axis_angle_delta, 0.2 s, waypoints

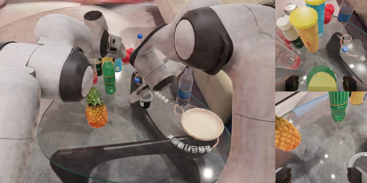R 602 -98 119, 21 54 -82, 73 -64 -24, 78. L 797 35 218, 40 -11 -91, -27 -96 0, 61. Camera -114 -4 743, 77 -10 -63, -12 -99 1

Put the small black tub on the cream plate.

right position: 1.4 -4.6 -1.0; rotation: -0.68 0.46 -0.57 31.5
left position: 0.0 -0.1 0.1; rotation: -0.47 0.62 0.63 0.7; gripper: 6.0
